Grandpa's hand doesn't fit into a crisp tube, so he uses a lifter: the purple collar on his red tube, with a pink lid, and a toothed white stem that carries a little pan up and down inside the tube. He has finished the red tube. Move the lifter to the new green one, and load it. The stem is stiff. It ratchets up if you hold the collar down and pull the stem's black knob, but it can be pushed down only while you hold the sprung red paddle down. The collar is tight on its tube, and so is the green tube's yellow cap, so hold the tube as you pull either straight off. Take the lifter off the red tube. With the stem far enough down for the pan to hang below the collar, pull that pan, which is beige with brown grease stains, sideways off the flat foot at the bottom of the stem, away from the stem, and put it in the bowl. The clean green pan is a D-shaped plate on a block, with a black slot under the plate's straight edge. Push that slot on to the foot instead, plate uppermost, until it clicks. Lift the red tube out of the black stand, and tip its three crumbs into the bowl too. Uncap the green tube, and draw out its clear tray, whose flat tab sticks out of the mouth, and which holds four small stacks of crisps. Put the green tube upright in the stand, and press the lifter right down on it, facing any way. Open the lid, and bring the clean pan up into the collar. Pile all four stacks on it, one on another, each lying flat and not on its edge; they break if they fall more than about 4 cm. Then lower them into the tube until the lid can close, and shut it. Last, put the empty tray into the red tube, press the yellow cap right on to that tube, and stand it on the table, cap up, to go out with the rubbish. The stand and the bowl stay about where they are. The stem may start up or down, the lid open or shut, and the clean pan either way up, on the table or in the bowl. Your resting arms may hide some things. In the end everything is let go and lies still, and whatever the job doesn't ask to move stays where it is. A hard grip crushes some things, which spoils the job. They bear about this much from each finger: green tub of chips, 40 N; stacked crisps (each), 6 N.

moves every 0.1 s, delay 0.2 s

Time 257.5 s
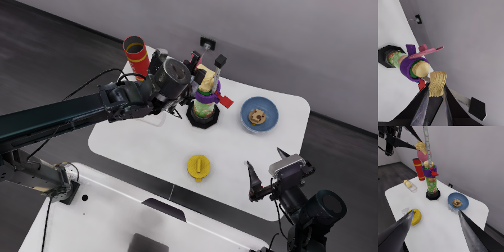C573 R553673286463534586592501539087 L512652331555559559539419544026

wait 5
L503503504
L506508507
L508514510
L509516510
L509516508
L509515507
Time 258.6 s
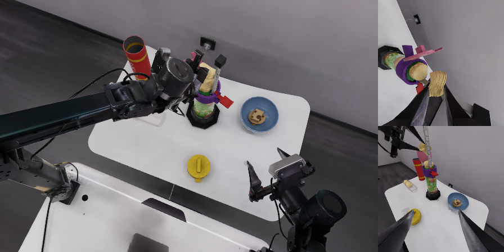C573 R553673286463534586592501539087 L514654334555558560539418543026

L506514504
L503513502
L502511500
L502511500
